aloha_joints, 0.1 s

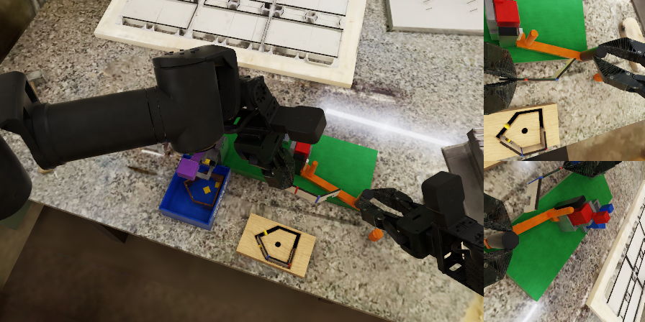R joints -18 -50 26 -121 -48 53 7, 479 -131 92, 52 54 -66, 71 -70 -1, 22. L joints -78 38 -85 -97 28 40 -59, 461 32 111, -10 -46 -88, -98 18 2, 4. Camera 168 42 796, 41 12 -90, 27 -96 0
[-1.367, 0.668, -1.489, -1.695, 0.482, 0.692, -1.028, 0.04, -0.319, -0.870, 0.458, -2.112, -0.841, 0.928, 0.128, 0.23]

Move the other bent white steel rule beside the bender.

[-1.405, 0.599, -1.396, -1.667, 0.474, 0.822, -1.069, 0.00, -0.321, -0.870, 0.457, -2.108, -0.840, 0.931, 0.124, 0.00]
